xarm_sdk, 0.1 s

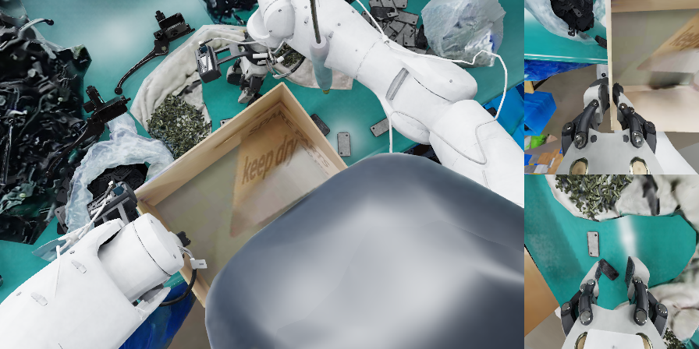R 490 -169 38, -8 49 -87, 87 -39 -30, 45. L 281 127 231, 7 -3 -100, -4 -100 3, 4. Camera 179 12 1025, 14 -11 -99, -61 -79 0
right.set_servo_cartesian([489.9, -169.5, 38.3, -161.0, -23.7, 58.3])
right.set_gripper_position(316)
left.set_servo_cartesian([281.0, 127.1, 230.6, 178.5, -4.3, -2.1])
left.set_gripper_position(27)

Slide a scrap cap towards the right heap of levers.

right.set_servo_cartesian([489.6, -169.5, 38.1, -161.0, -23.7, 58.3])
right.set_gripper_position(312)
left.set_servo_cartesian([282.0, 183.2, 241.5, 178.2, -4.7, -1.6])
left.set_gripper_position(0)
